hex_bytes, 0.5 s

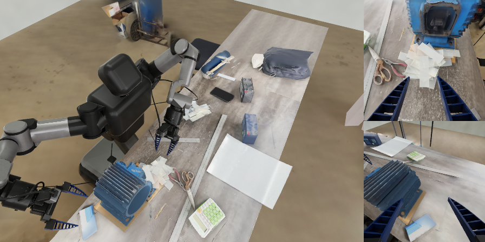R -383 864 267, 81 59 -6, -6 -1 -100, 102. L -98 1001 611, -31 69 -65, -90 0 43, 60. Camera 1104, 0 78 63, 100 0 0

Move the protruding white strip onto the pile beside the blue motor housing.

8008008008008008000007EF8058027F67EB7F66A1
